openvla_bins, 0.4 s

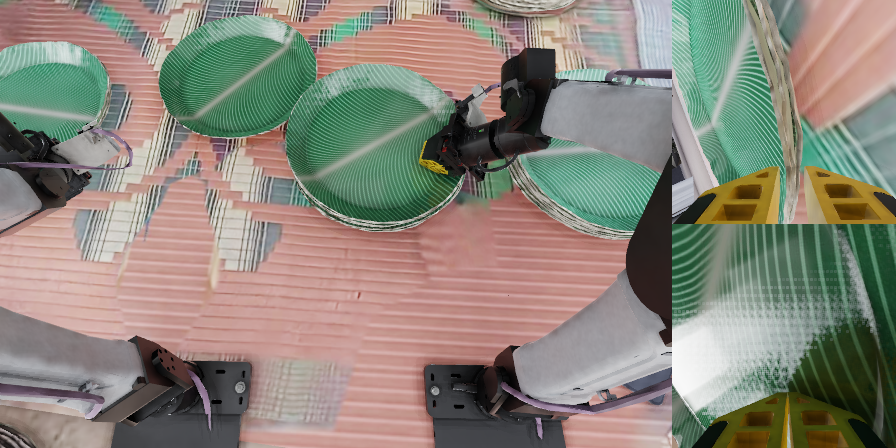R 159 -114 588, -58 6 81, 74 45 50, 0. L -490 -116 593, -47 -36 80, 40 73 56, 12. Camera 557, -2 -35 -94

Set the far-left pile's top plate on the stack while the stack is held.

125 126 125 128 128 128 0 124 123 131 128 128 128 33
